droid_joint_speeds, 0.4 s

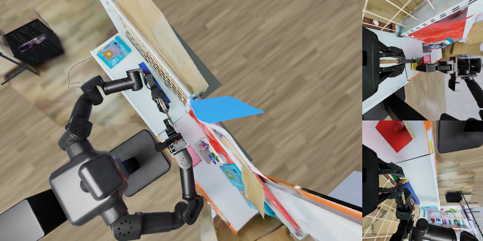R joints -63 -37 78 -103 27 -20 42, 396 99 136, 7 71 -70, 7 70 71, 27. L joints -34 52 -38 -83 28 -1 -78, 434 163 121, -10 -86 -50, -99 12 0, 16. Camera 418 -52 1194, 6 10 -99, 84 -55 0

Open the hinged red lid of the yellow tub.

[-0.01, -0.17, -0.04, -0.14, -0.06, -0.04, 0.02, 0.71, 0.00, 0.00, 0.00, 0.00, 0.00, 0.00, 0.00, 1.00]
